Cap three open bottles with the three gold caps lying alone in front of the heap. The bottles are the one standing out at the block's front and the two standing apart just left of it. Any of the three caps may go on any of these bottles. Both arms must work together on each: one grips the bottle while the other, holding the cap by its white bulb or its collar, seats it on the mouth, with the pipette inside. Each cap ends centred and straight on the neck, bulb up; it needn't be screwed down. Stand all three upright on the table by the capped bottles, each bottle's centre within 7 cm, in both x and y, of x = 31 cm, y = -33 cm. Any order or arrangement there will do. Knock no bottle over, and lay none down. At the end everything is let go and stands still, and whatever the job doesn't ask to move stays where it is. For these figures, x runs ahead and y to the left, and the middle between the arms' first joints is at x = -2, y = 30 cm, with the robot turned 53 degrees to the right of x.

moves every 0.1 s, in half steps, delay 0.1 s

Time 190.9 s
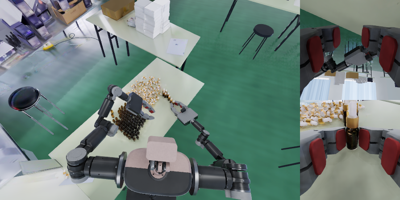C558 R559815433451532581586503551023e624770292 L509786389568572487514504599051e424730347

hold
hold
L500500500500500500505
hold
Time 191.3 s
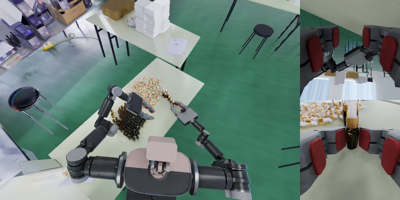C558 R559815433451532581586503551023e624770292 L509786389568572487514504599051e424730347

hold
hold
L500500500500500500506
R500500500500502500526
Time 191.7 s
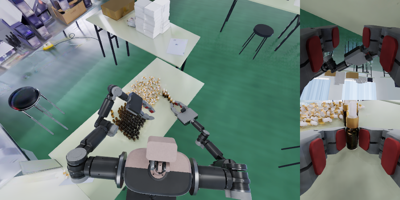C558 R559815433451532581586503551023e624770292 L509786389568572487514504599050e424730347

R500500500500502500526
R498500500500500500507
hold
R505496490
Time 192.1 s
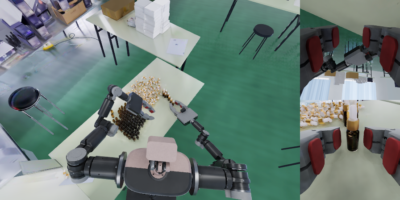C558 R559815433451532581586503551049e625770291 L509786389568572487514504599048e424730347

R512494479
R519484468 L500500500500500500506
R525478460
R519478468
